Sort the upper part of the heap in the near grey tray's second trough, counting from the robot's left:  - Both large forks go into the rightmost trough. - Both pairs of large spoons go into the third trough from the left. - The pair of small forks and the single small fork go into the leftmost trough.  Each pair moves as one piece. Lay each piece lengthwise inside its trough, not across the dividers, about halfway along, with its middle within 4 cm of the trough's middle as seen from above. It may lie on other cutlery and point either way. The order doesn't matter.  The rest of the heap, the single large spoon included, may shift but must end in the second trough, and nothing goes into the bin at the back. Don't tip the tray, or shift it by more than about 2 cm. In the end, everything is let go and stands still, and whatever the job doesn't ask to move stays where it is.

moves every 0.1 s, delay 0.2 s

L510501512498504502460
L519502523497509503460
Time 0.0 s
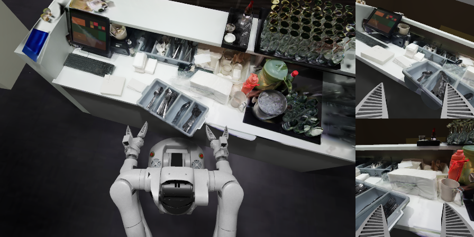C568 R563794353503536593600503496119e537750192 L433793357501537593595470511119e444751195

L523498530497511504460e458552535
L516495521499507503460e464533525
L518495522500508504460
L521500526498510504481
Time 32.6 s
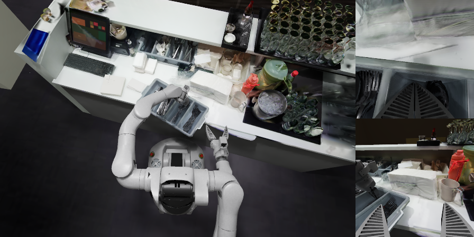C568 R563794353503536593600503496119e537750192 L512839421512594532590504456000e454712346

L499499502
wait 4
L499500500
L498500499
L497500499
L497500498
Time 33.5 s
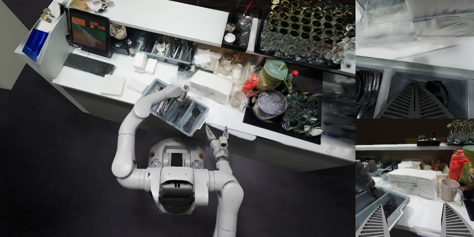C568 R563794353503536593600503496119e537750192 L512839422512594532590503457000e454712346

L498501499
L498501499
hold
hold
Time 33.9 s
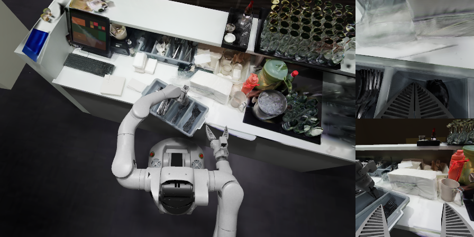C568 R563794353503536593600503496119e537750192 L512839421512594532590503457000e452711346

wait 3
L500500499499500498500
L501499498498500495500
L501499498497501494500
L502498499498501495500
L502498498498501495500
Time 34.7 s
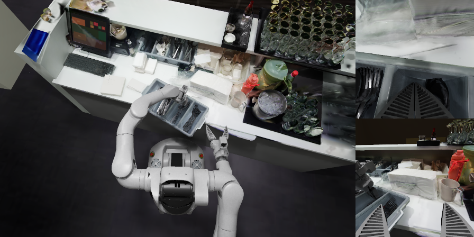C568 R563794353503536593600503496119e537750192 L511839420517594530590498457000e449711347

L504498497498501494500
L503498498499501497500
L502499499
L503499499
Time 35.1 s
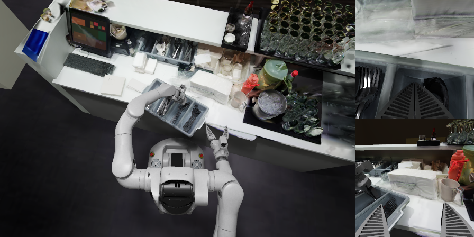C568 R563794353503536593600503496119e537750192 L511839420522594528590492457000e446711347

L503499499
L503499500
L503499500
L503499499
L503499499
L503499499
L503499499
L503499499
L503499499
L503499500
L502495500501501502500
L502490499502502504500
L502480493499504506500
L501471487497505506500
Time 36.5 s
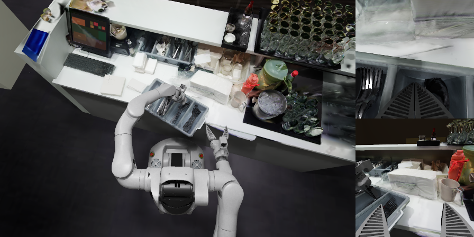C568 R563794353503536593600503496119e537750192 L511837421520594529590494456000e447710347

L496474483496505506500e502482498
L493482480496505506500
L493490480496504505500
L494495483496502504500
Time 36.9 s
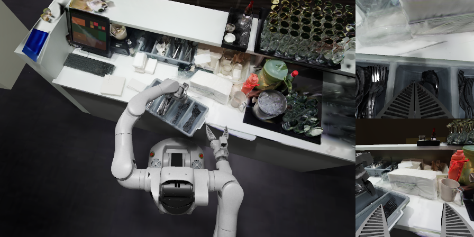C568 R563794353503536593600503496119e537750192 L510828415513596525587501450000e448704347

L494500486497501503500
L495502488498502502500
L496502489498501502500
L496502491
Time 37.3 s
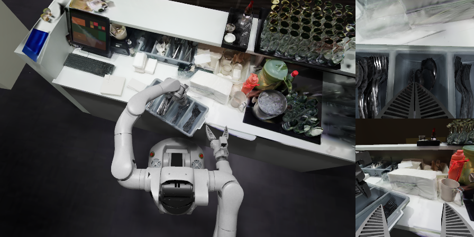C568 R563794353503536593600503496119e537750192 L507827410509597521585503448000e449701346

L497502492498501501500
L497502494
L497501494499501502500
L497501494
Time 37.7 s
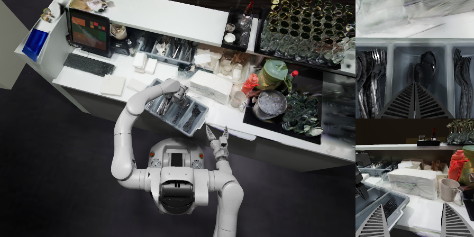C568 R563794353503536593600503496119e537750192 L505827407507598519584504447000e448701346

L499501493
L500501495
hold
hold
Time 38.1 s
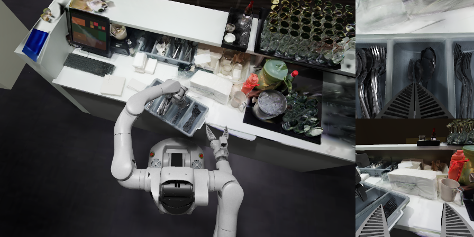C568 R563794353503536593600503496119e537750192 L504827405505598518584506445000e448701346

hold
L504486500499508500540
L507472500499516501540
L505478502500519502540
L503491502500519503531
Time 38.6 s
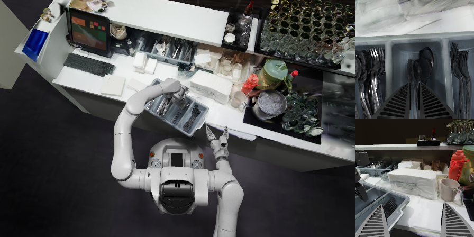C568 R563794353503536593600503496119e537750192 L505822405507598517577505437035e449699346

L502499500499519503520
L503499500499519503508
L501500501500518503500
L502499501500519503500
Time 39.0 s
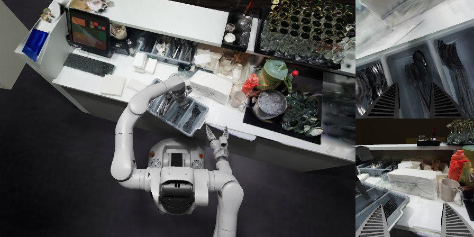C568 R563794353503536593600503496119e537750192 L506821406508598515559508420065e453695344

L505499502500520502500e513489495
L506498502500519502500e512491495
L507496504501519502500
L505500502501520502500
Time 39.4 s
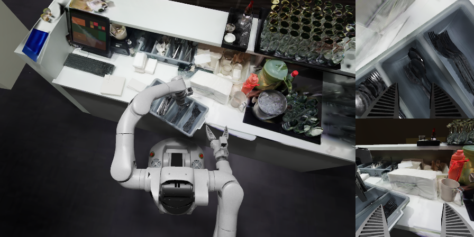C568 R563794353503536593600503496119e537750192 L505821407507599513535510407066e457693343

L504500502501520502500
L504500502500519502500
L504501502500519502500
L504501502500520502500
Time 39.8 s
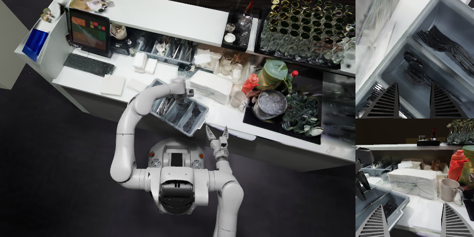C568 R563794353503536593600503496119e537750192 L506821409508599512508511401066e459691342

L503501502500520503500
L503502503501519503500
L503512504500518502500
L501518505499516502500
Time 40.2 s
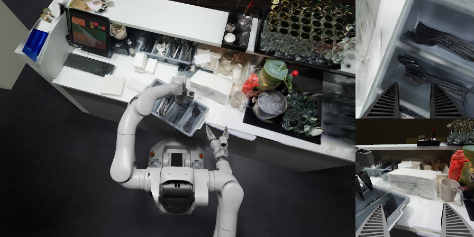C568 R563794353503536593600503496119e537750192 L507822409507599510480511403066e461692342

L501520502499512502500
L502517501499509501500e502519503
L501514500499507501500e501516502
L499513499499505501500
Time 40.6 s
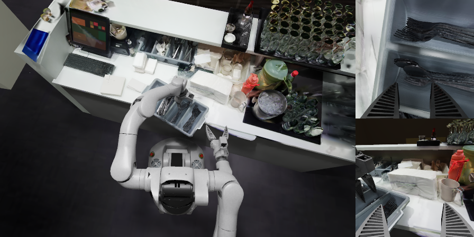C568 R563794353503536593600503496119e537750192 L507828412506599509460511409066e463698342

L499510500500505501500
L500508500500505501500
L499507500499504501500
L499507500499503501500
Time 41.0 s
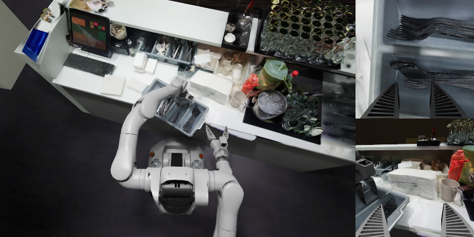C568 R563794353503536593600503496119e537750192 L507832412506599508453510412066e464702342

L499507500500503501500
L499507500500504501500
L500505500
L500503499
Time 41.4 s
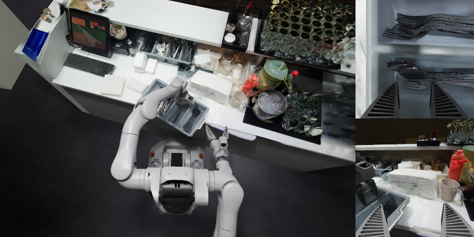C568 R563794353503536593600503496119e537750192 L507834412506600507449509415066e465705342

hold
hold
hold
hold
hold
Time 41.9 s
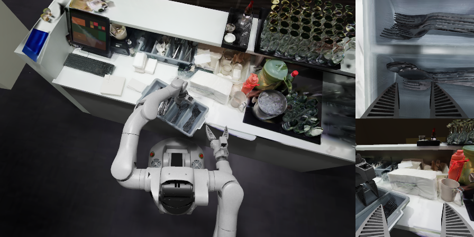C568 R563794353503536593600503496119e537750192 L507835412505600507448509415066e465706342

hold
L500501500
L500503499
L500504499499500501500
L500505500
L501506499
L501505498
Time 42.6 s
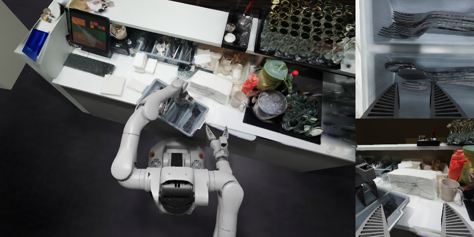C568 R563794353503536593600503496119e537750192 L507836412504600507447508415066e466708342

L501504500499500500500
L501504501
L501504499
L501502499
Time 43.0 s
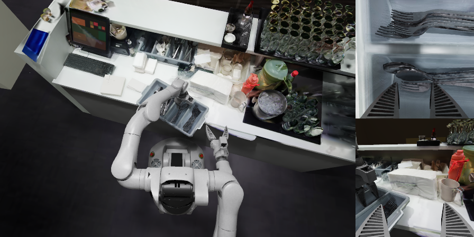C568 R563794353503536593600503496119e537750192 L507838412504600506447507415066e468711341

hold
hold
hold
hold
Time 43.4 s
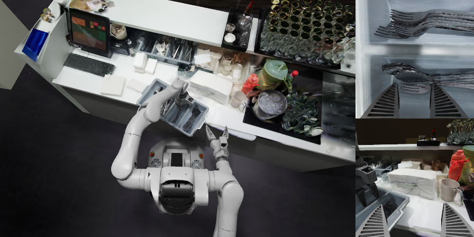C568 R563794353503536593600503496119e537750192 L507839412504600505447507415066e468712341

hold
hold
L500501500499500501500
hold
L502503499
L501502500
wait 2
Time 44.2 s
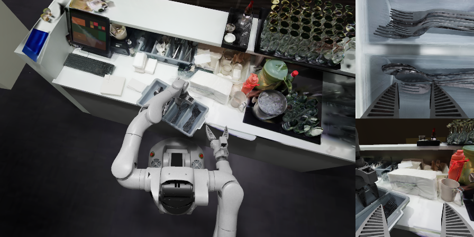C568 R563794353503536593600503496119e537750192 L507839412503600505447506415066e470714340

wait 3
L499500500
hold
L498500501
L498500501
Le495496502
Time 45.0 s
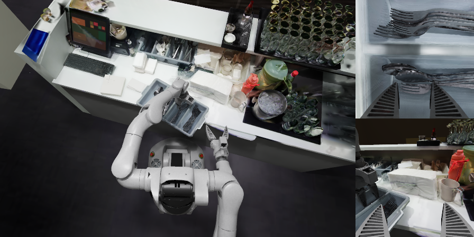C568 R563794353503536593600503496119e537750192 L507839412503600505447506415066e470714340

Le495496502
L497502499
L498501500
hold
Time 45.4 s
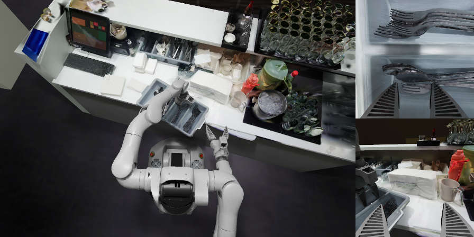C568 R563794353503536593600503496119e537750192 L507839412503600505446506416066e469714341

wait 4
L499500501501500500495e496496502
L499500500501500500495e496496502
L499500501500500500495
L500500502500499499495
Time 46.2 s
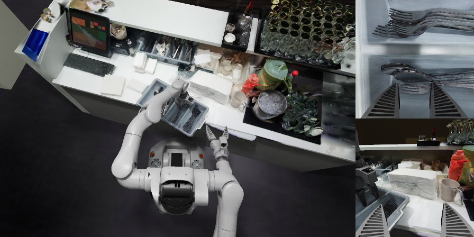C568 R563794353503536593600503496119e537750192 L507840412503600505447506416063e469714341

L499500501500500500495e498499501
L499500501501500500495
L499501500500500500495
L499500500500500500507
